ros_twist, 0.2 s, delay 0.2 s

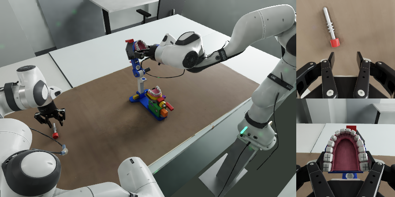R 536 46 382, 96 4 -29, 4 -100 0, 72. L 571 565 103, -6 2 -100, -39 -92 0, 52. Camera -175 522 868, 57 -42 -70, -59 -81 0

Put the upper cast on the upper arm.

right_twist: {linear: {x: 0.024, y: -0.013, z: -0.036}, angular: {x: 0.01, y: -0.22, z: -0.02}}
right_gripper: {position: 0.033}
left_twist: {linear: {x: 0.013, y: 0.028, z: -0.033}, angular: {x: 0.02, y: 0.00, z: 0.20}}
left_gripper: {position: 0.052}
